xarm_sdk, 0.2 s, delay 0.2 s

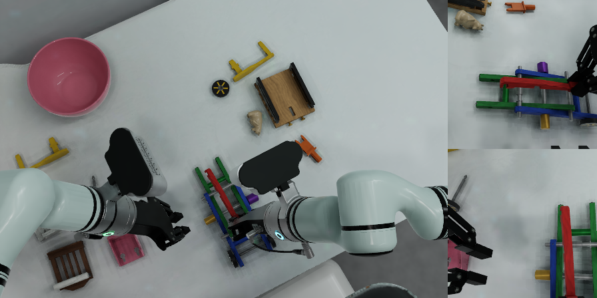R 239 -30 72, 26 31 -91, 5 -95 -31, 9. L 277 60 100, -24 -43 -87, -96 -1 27, 20. Camera 171 35 949, 21 -11 -97, -47 -88 0
right.set_servo_cartesian([239.2, -29.6, 71.6, -161.2, -15.5, -1.9])
right.set_gripper_position(126)
left.set_servo_cartesian([277.2, 60.5, 99.9, 163.0, -24.6, -82.2])
left.set_gripper_position(268)

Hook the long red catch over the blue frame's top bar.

right.set_servo_cartesian([214.9, -25.3, 62.2, -158.2, -13.8, -5.5])
right.set_gripper_position(0)
left.set_servo_cartesian([277.2, 60.4, 99.8, 163.0, -24.5, -82.3])
left.set_gripper_position(256)
